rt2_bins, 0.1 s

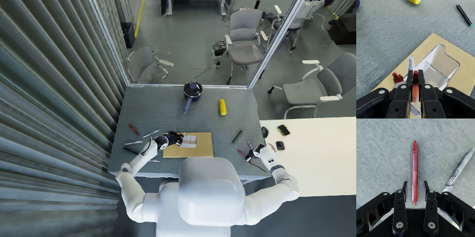R 348 -436 36, 11 2 -99, 73 -68 6, 33. L 447 51 151, 46 -64 -62, -76 -64 10, 9. Camera 2 47 1259, 47 3 -88, 3 -100 -2

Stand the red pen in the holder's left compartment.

0 128 128 125 128 128 128 156 128 128 128 128 128 128 189
